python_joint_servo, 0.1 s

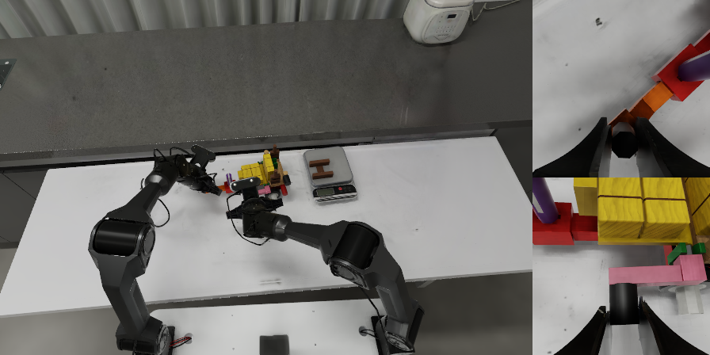R joints 56 119 -82 -50 43 78, 360 38 58, 61 2 -79, 18 -98 11, 18. L joints -9 110 -76 -17 42 36, 426 184 69, 31 -22 -93, -57 -82 0, 16. Camera -98 10 933, 53 -1 -85, -5 -100 -2
right.servo_j([0.977, 2.075, -1.435, -0.869, 0.759, 1.368])
right.gripper.move(0.018)
left.servo_j([-0.149, 1.915, -1.332, -0.305, 0.730, 0.630])
left.gripper.move(0.016)

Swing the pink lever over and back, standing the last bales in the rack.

right.servo_j([0.976, 2.065, -1.445, -0.854, 0.771, 1.347])
right.gripper.move(0.000)
left.gripper.move(0.000)
